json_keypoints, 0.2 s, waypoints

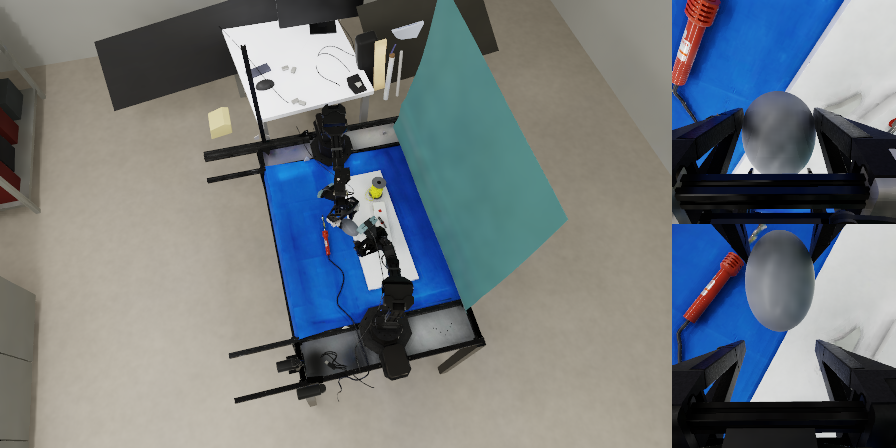R -4 -84 115, -35 66 -67, 88 47 1, 60. L -52 4 117, 7 -13 -99, 88 47 0, 56. Camera -306 -850 1864, 11 44 -89, 97 -24 0
{"right": {"points": [37.4, -163.4, 195.4, -39.5, -103.5, 114.7, 31.4, -65.5, 115.4]}, "left": {"points": [-60.1, 19.8, 236.0, -18.0, 22.2, 117.4, -85.2, -13.7, 117.3]}}

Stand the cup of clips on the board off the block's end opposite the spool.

{"right": {"points": [28.5, -145.2, 195.3, -49.4, -86.0, 114.8, 22.4, -47.2, 115.2]}, "left": {"points": [-60.0, 19.7, 236.1, -36.0, 12.6, 117.4, -67.2, -4.0, 117.3]}}
